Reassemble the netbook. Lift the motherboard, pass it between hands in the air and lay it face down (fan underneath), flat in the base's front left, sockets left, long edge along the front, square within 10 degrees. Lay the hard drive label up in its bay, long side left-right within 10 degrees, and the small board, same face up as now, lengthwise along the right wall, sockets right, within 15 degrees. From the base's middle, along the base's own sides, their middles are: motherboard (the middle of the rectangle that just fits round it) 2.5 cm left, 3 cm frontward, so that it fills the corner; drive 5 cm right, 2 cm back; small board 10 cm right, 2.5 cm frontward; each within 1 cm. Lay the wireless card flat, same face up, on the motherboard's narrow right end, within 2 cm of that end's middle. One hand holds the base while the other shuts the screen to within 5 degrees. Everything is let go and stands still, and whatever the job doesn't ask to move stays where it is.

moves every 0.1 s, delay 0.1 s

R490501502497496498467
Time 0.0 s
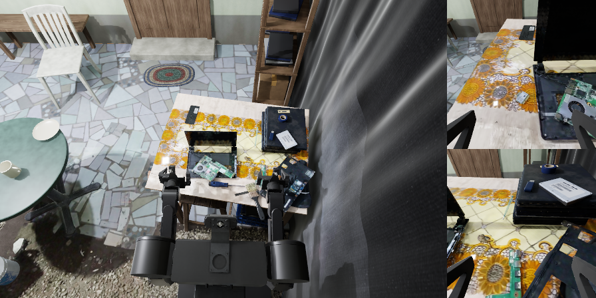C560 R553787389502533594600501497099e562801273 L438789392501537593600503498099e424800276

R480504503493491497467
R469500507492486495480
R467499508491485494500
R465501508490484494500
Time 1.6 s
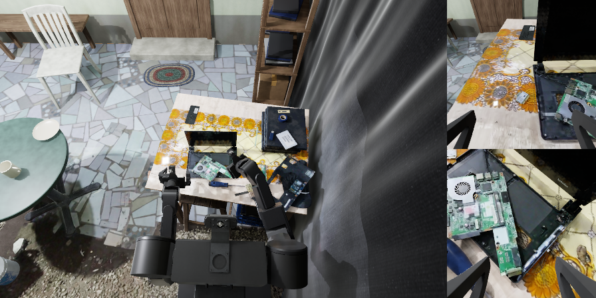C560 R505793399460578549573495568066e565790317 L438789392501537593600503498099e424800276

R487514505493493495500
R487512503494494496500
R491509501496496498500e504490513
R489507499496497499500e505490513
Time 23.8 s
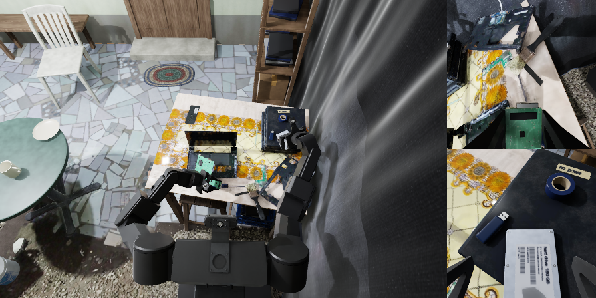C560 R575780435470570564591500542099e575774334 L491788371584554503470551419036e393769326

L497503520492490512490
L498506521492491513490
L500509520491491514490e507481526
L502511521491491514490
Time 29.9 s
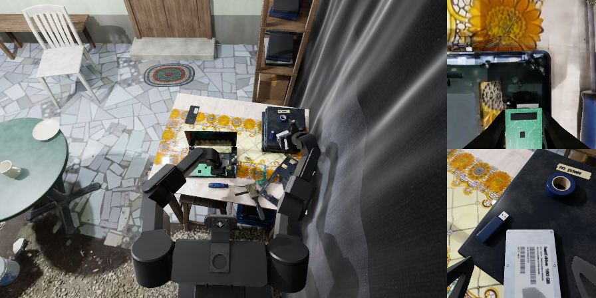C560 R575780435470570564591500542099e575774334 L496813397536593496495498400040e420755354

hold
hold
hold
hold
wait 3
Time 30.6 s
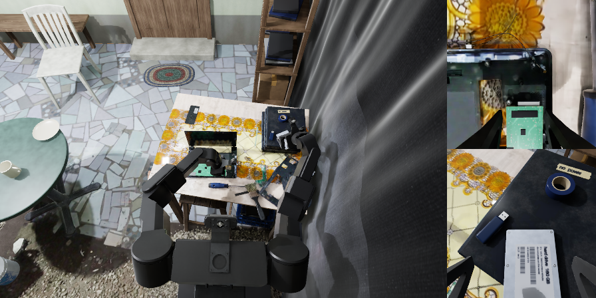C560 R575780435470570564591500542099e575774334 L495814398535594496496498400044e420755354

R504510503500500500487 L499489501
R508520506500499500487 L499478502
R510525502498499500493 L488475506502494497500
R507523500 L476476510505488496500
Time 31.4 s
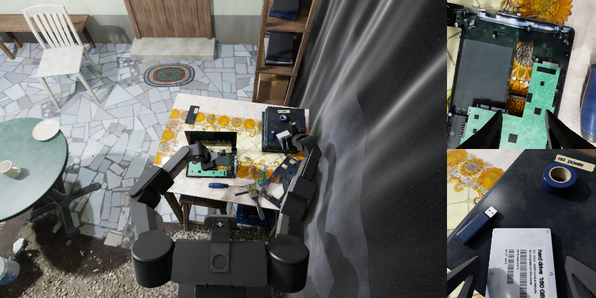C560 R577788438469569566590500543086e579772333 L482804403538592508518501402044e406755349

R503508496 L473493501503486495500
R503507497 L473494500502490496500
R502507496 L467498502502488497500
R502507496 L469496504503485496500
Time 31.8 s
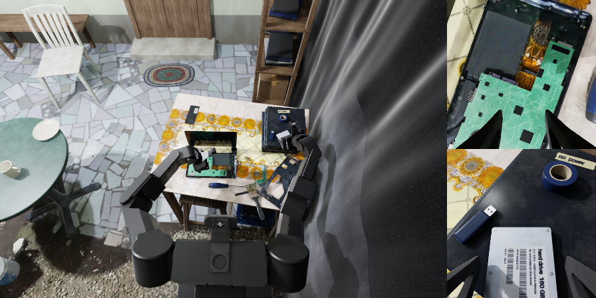C560 R577788438469569565590500543086e579772333 L473802404541590516534502406044e398757342

R501506497 L475497500502490497500
R501504498 L470500502502489497500
L469497506503486495500
L471500502502489498500
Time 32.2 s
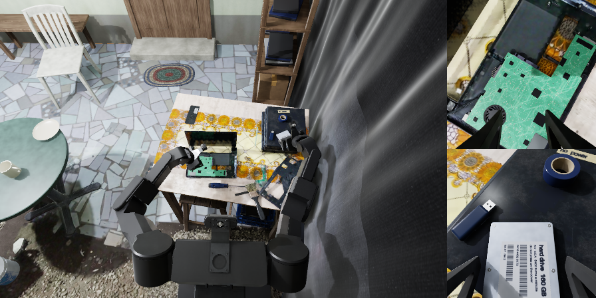C560 R577790437469570565590500543086e579773333 L464800407542587526550502413044e392758336

L467502503501488498500
L470500507502486496500
L473500504502489497500
L473502503502490498500
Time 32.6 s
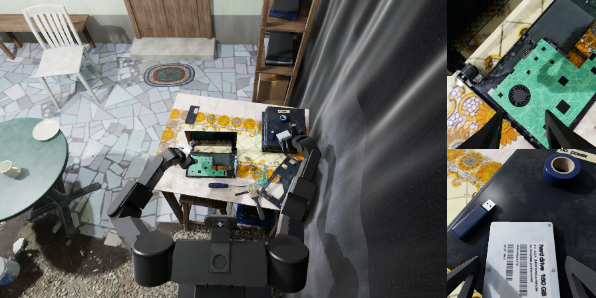C560 R577790437469570565590500543086e579773333 L452800411540585535565501424044e387758331

L476501504502490498500
L476501503501490498500
L478501502501492499500
L486501500501495499500
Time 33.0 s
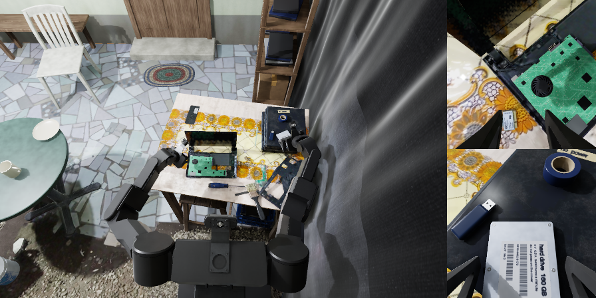C560 R577790437469570564590500543086e579773332 L445800414538583542574500433044e385759328

L489506499501497500500
L490509498500497500500
L490510498500497500500
L489510499500497500500
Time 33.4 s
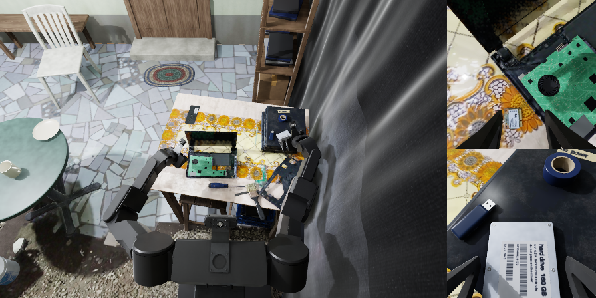C560 R577790437469570564590500543086e579773332 L443801414537582544576500435044e384759327

L488511499499497500500
L488511499499496500500e500507493
L489510499500496500500e500507493
L495508498
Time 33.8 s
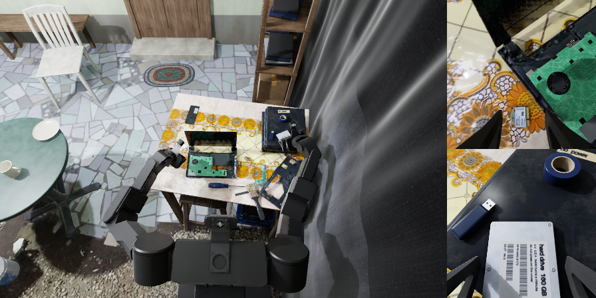C560 R577790437469570564590500543086e579773332 L440803415536581546578501438044e384760326

L498506497
L498503498
L498503498
L498503498
L498503498
L498503498
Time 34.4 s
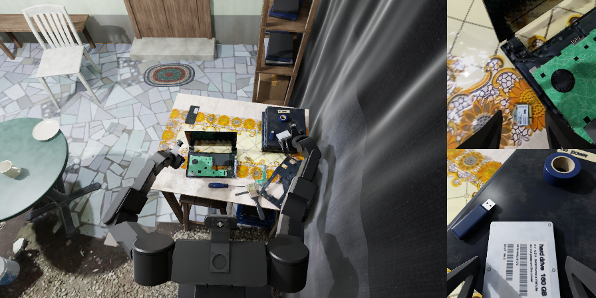C560 R577790437469570564590500543086e579773332 L439804415535581546579500439044e384761325

L499501499
hold
hold
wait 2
R500500500500500500460
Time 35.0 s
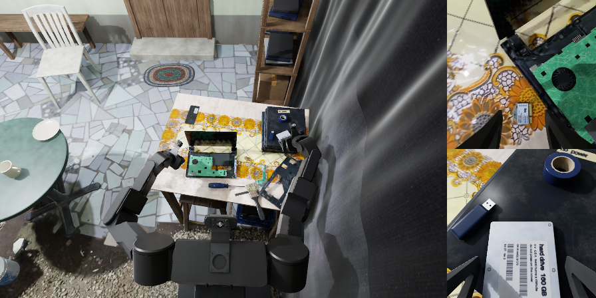C560 R577790437469570564590500543086e579773332 L439805415535581546579500439044e384761324

R500500500500500500460
R500500500500500500460
R500500500500500500460
R500500500500500500460
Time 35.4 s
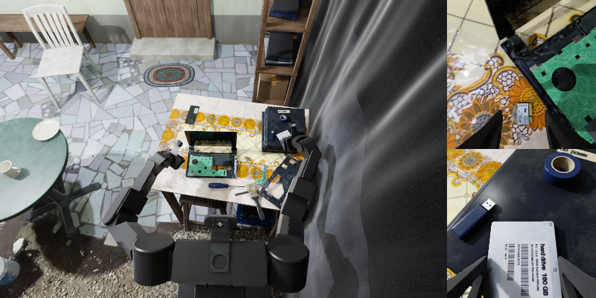C560 R577790437469570564590500543069e579773332 L439805415535581546579500439044e384761324

R500500500500500500460
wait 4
R497489498
R493477496500499500490
R479479492501497500490
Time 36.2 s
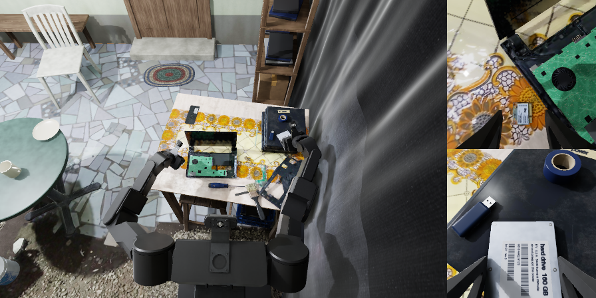C560 R578790435470572562590500543069e578773332 L439805415535581546579500439044e384761324

R466482490504495501490
R458489487503493502490
R460493485502494502490
R466490486503495502490
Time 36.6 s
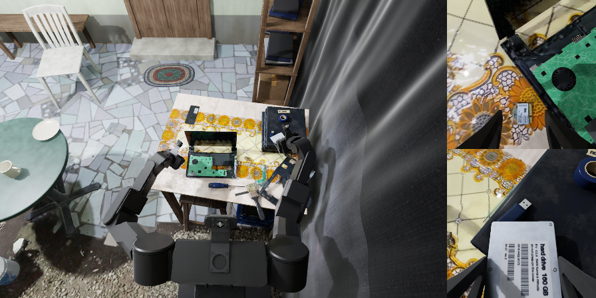C560 R567787430467573559587500549069e572778331 L439805415535581546579500439044e384761324

R464489486504494502490
R473491491503496502490
R472493490503494501490e494507493
R468493487503492501490e498506492
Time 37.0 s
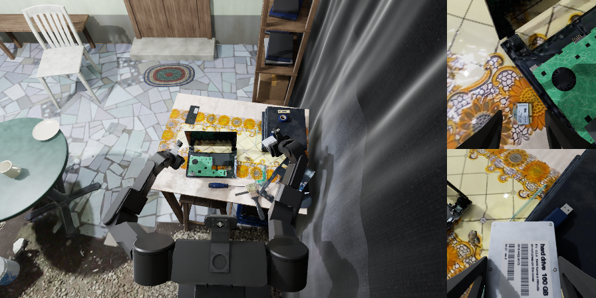C560 R556786425461572558584501555069e566782328 L439805415535581546579500439044e384761324

R464497482502490499490
R475497488501493500490
R472495490502492501490
R465496487502489502490e503502496
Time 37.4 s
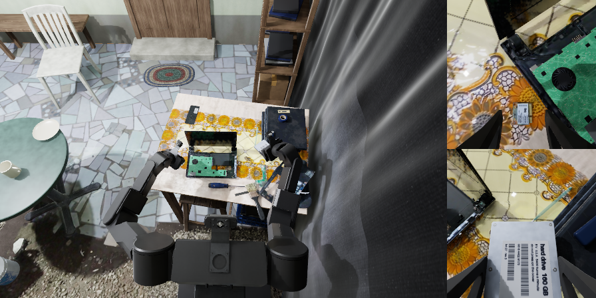C560 R547787419456572553578500563069e565785324 L439805415535581546579500439044e384761324

R459498483502487502490e506502494
R474503487501491499490
R481500489501492499490
R475498487502489500490e511497500
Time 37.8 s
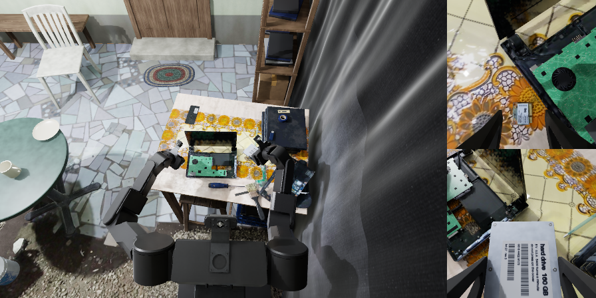C560 R533789414448571546567502574069e566786323 L439805415535581546579500439044e384761324

R466499484502486501490e514496500
R468506484501485498490
R466506488502485500490
R466503493501487502490
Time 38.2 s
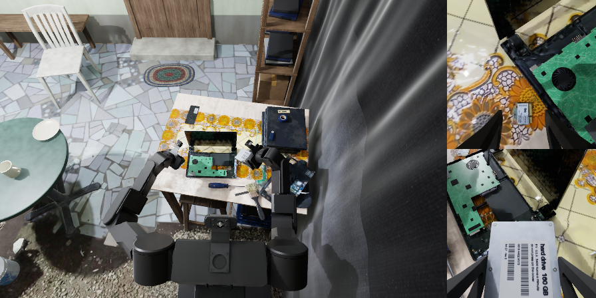C560 R522790408441571538553499585069e569784323 L439805415535581546579500439044e384761324

R465507499500487502490e503486518
R460504506502484503490e500480527
R471503507502486500490
R477505514501490501490
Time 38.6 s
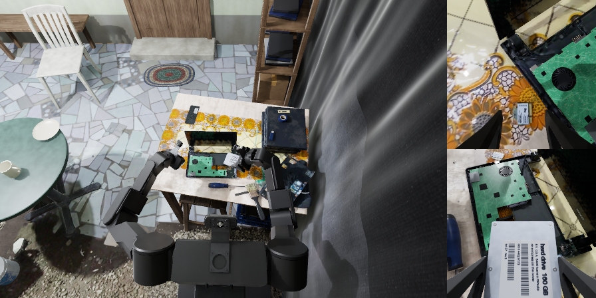C560 R508794407432569526534498594069e568781329 L439805415535581546579500439044e384761324

R470509515502487502490
R467505514500487503490
R469502514500488503490
R474505514501490501490
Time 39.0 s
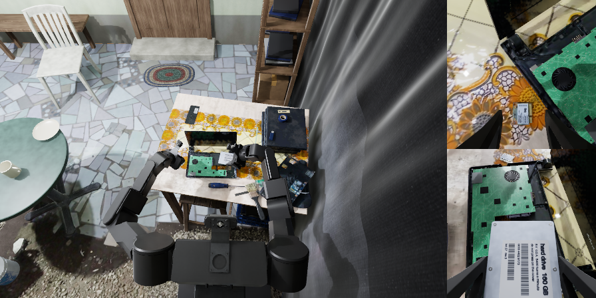C560 R500798411428567516518495598069e565773338 L439805415535581546579500439044e384761324

R477504512500491502490
R478502509500492502490e492464528
R486503508500495500490e495470522
R495506507500498498490
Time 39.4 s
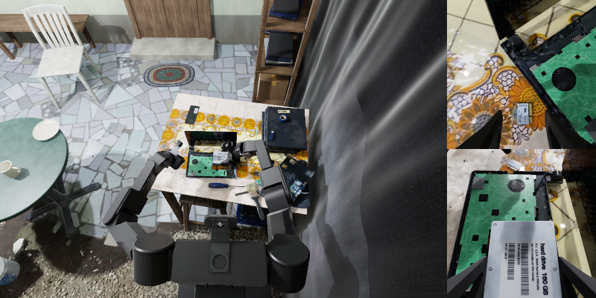C560 R492802415425565508505494600069e562763348 L439805415535581546579500439044e384761324

R498506507
R496503506500499500490
R494499507
R492497507
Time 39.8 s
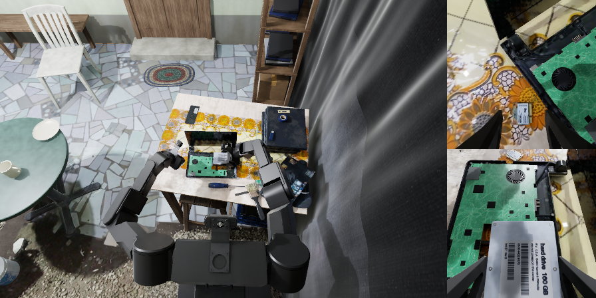C560 R492807416425566506504495600069e562758351 L439805415535581546579500439044e384761324

R491498506
R492498504
R494495504e495488507
R493491505e497489506
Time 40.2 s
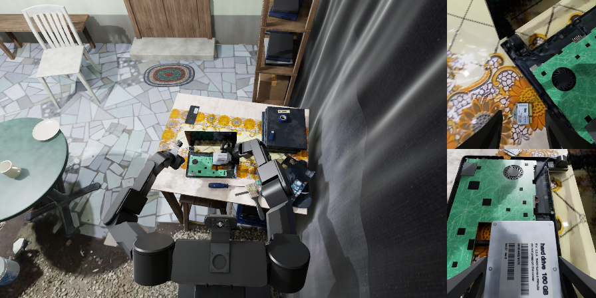C560 R491809417425566506504496600069e560755353 L439805415535581546579500439044e384761324

R497492505
R497491506
R497492505
R498493504
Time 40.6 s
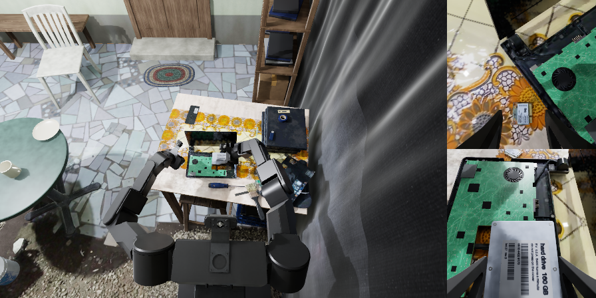C560 R491808417426567506503495600069e560754354 L439805415535581546579500439044e384761324

R498495502
R499498501
R498498500
hold
hold
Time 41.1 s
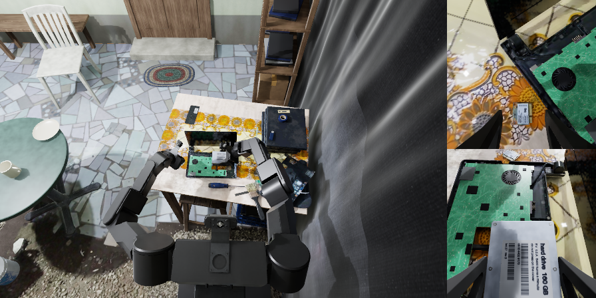C560 R491807418426566506503494600069e560753354 L439805415535581546579500439044e384761324

hold
hold
R499503501
R499506501
R501510501
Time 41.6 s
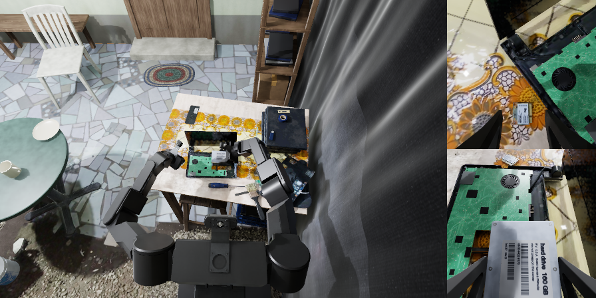C560 R490807418424565507504494600069e560753355 L439805415535581546579500439044e384761324

R500510499
R501510499
R500510499
R501509499
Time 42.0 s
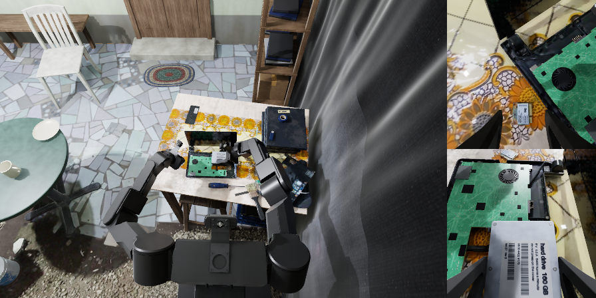C560 R490809419424565507504494600069e558751356 L439805415535581546579500439044e384761324

R501507498
R501504499
R500503499
R500503499
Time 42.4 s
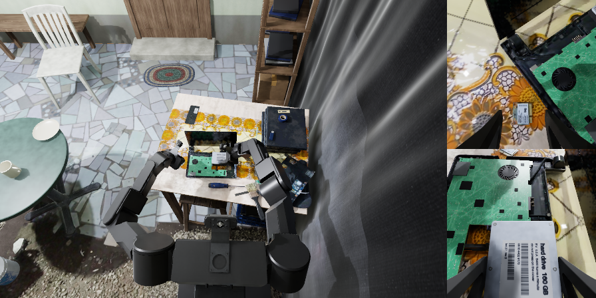C560 R490811418425565507504494600069e557751356 L439805415535581546579500439044e384761324

R500502499
R500502499
R500502499
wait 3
R500501499500499500514
R500501499500499500510
R501502500500500499509
hold
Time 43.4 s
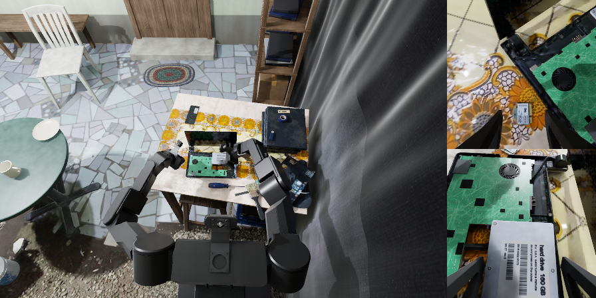C560 R490811418425566506503494600078e557751356 L439805415535581546579500439044e384761324

hold
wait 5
R502490498499501500500
R503479496499503500500
R507477495501509503464
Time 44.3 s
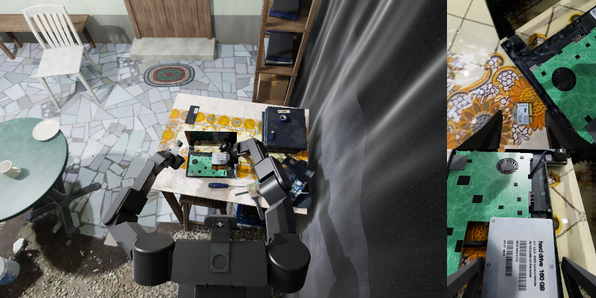C560 R491810418427568507505496600078e558753354 L439805415535581546579500439044e384761324

R518488493501515503464
R524495490500518502478
R523492490501518501500
R520483492502518502500
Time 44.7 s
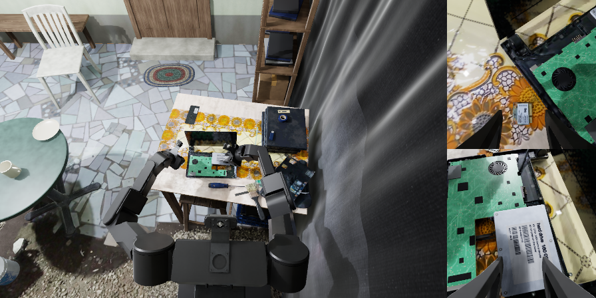C560 R497807415430569520527499596040e565770341 L439805415535581546579500439044e384761324

R521482492502518501500
R524486491502519500500
R524486490502519501500
R523486489501518501500
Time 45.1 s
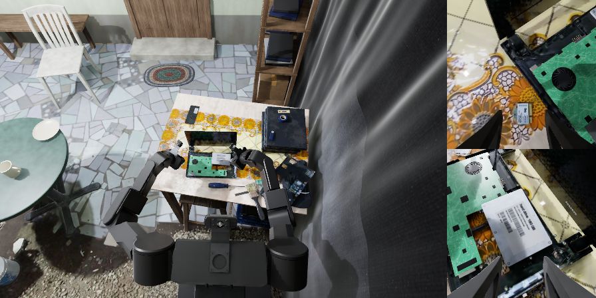C560 R506803413439570538553499585041e567782327 L439805415535581546579500439044e384761324

R524486490501519500500
R523486491501519499500
R523489489501519499500
R520491489500518500500
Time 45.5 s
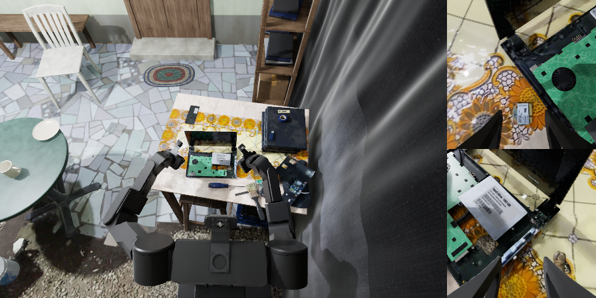C560 R518800410454572553575499566041e566790316 L439805415535581546579500439044e384761324

R521494489500518499500
R525498491499518497500
R526500490498518497500
R527504491498518497500
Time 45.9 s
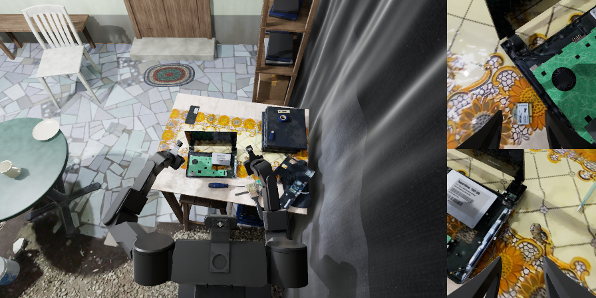C560 R528800407473575561590497544041e563794308 L439805415535581546579500439044e384761324

R525506491498517497500
R516504493498511498500
R512503493499508499500
R515503495499510498500
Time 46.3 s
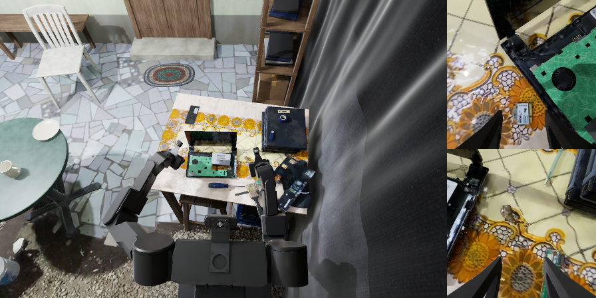C560 R537802405489578562597494525041e560796304 L439805415535581546579500439044e384761324

R515505493498510498500
R510504494498507499500
R505501496500504500500
R506501496500504499500
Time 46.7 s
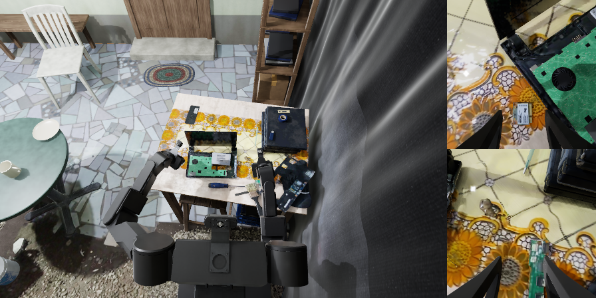C560 R543804404498579561599492514041e559797303 L439805415535581546579500439044e384761324

R506502495499504499500e503501496
R506502495499504500500e503501497
R507502496499504498500
R507503495499504498500
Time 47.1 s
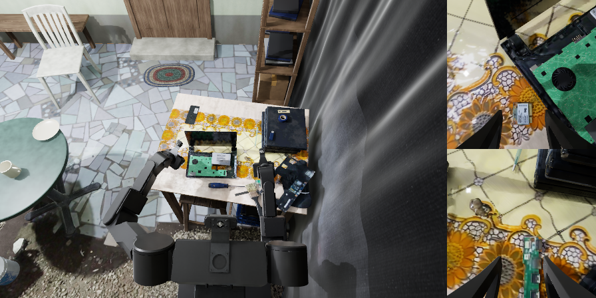C560 R545804403503580560599491507041e558797303 L439805415535581546579500439044e384761324

R505503495499503499500
R503503496
R502502497
R502501497
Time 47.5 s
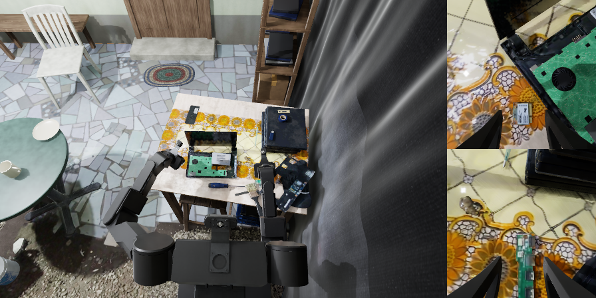C560 R547805403506580559599490504041e558797302 L439805415535581546579500439044e384761324

R501502497
R501501497
R501501497
hold
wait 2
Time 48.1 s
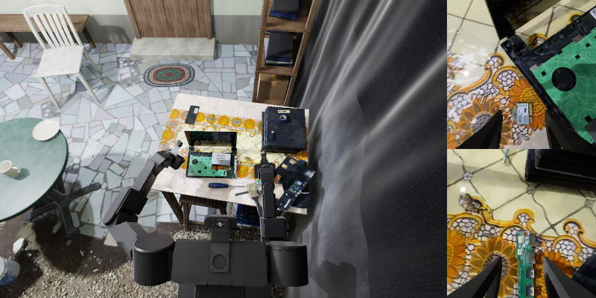C560 R547805402506580559599490504041e558797302 L439805415535581546579500439044e384761324

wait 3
R501508501497500499500
R503514502494500499500
R503515504493500500500
R503515505494500500500
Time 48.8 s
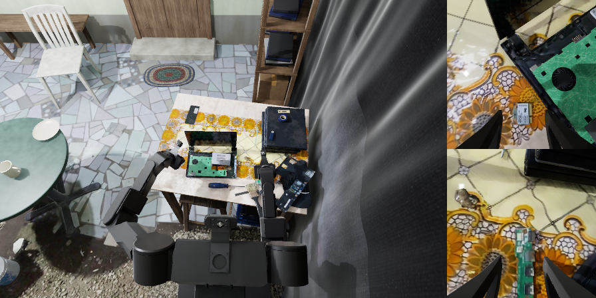C560 R547808401507583556599490504041e558797302 L439805415535581546579500439044e384761324

R503508507496500500500
R503507506497500500500
R503505505
R504505504498501500500
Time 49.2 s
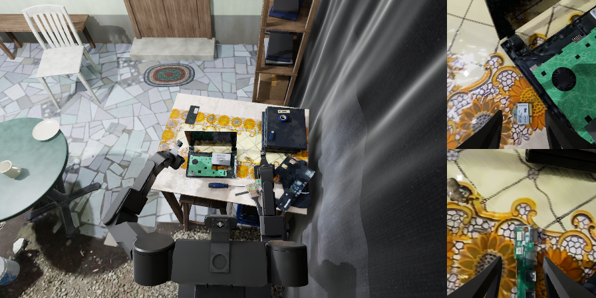C560 R548812401507586551599490504041e558797303 L439805415535581546579500439044e384761324

R504506505497501500500
R504507506497501500500
R504503506
R503501504
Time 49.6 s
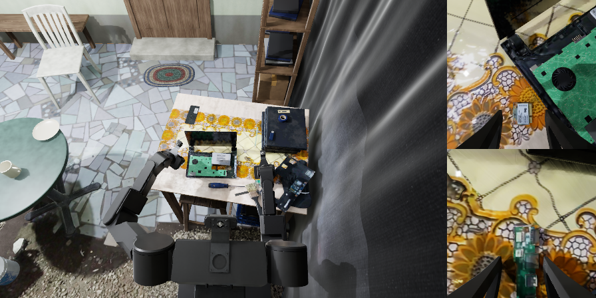C560 R548814402507587549599490504041e558797304 L439805415535581546579500439044e384761324

R503500504
R503500504
R503500504
R503500504
R503500503
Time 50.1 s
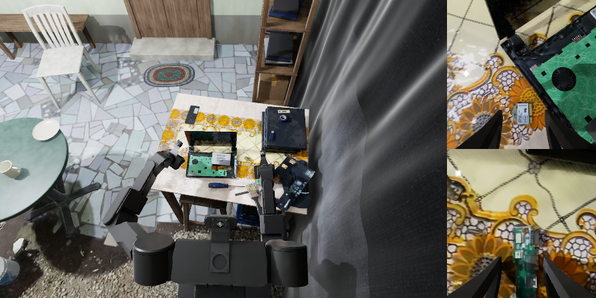C560 R548815402507587548599490504041e559796304 L439805415535581546579500439044e384761324

R502500502
hold
hold
hold
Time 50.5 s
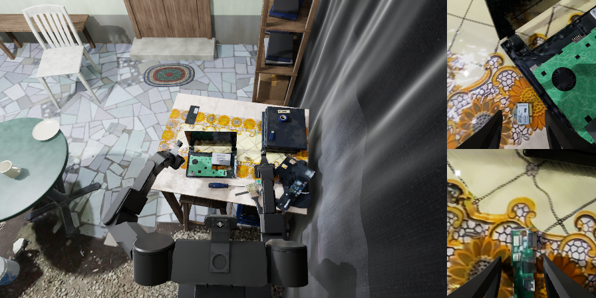C560 R548815403507587548599490504042e559796305 L439805415535581546579500439044e384761324

hold
R501500500500500500460
R501500500500500500460
R500499500500500500473
R499499500500500500476
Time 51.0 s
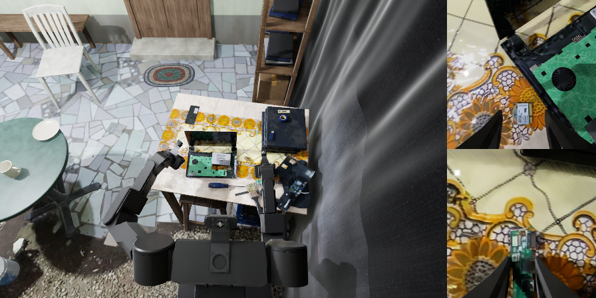C560 R549815403507587548599490504025e559796305 L439805415535581546579500439044e384761324

R498499500500499500476
R498499500500499500476
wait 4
R497496503
R494492507
R489489509502500500490
R485489507
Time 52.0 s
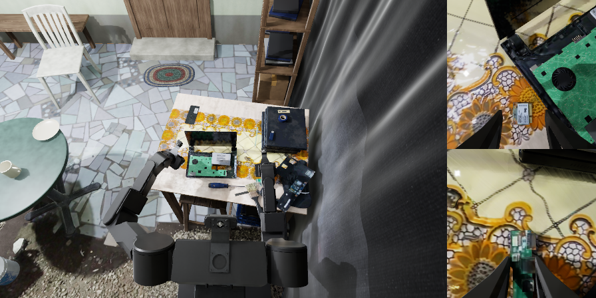C560 R549812404508587548599489504025e558796306 L439805415535581546579500439044e384761324

R469486504504500500490
R456478504507499501490
R448479505506498502490
R454481507505499501490
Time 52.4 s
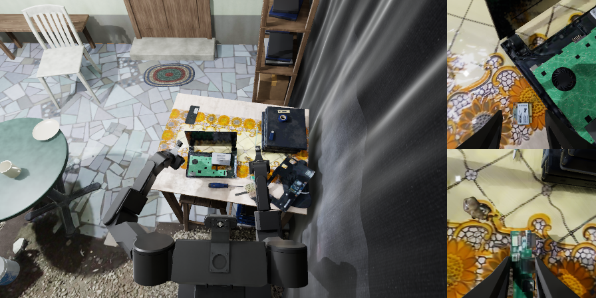C560 R539808406509585551599489502025e553795309 L439805415535581546579500439044e384761324

R459486507504499501490e483495512
R459494507e486494514
R462500507500499500490
R466504505
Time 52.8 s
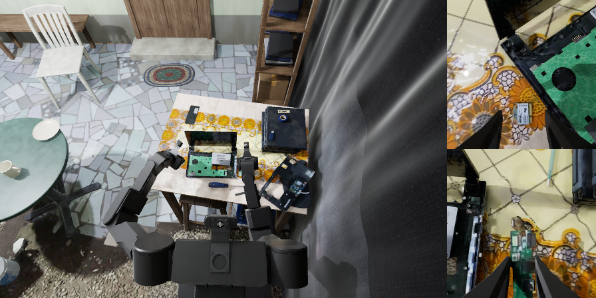C560 R525802410508582556599489501025e546794314 L439805415535581546579500439044e384761324

R470503504
R482503502e500495510
R485503502e505494511
R487501503500499498490
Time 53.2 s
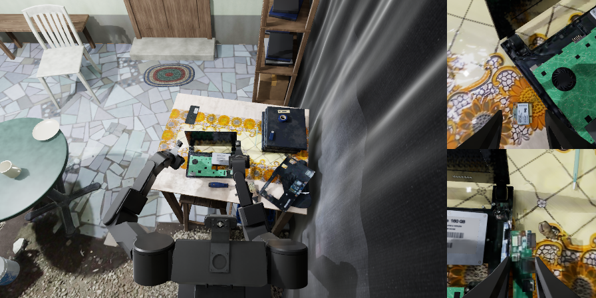C560 R515803411507583556600492501025e541792317 L439805415535581546579500439044e384761324

R490503503
R489503501
R488502501e503495509
R486500501e504494511
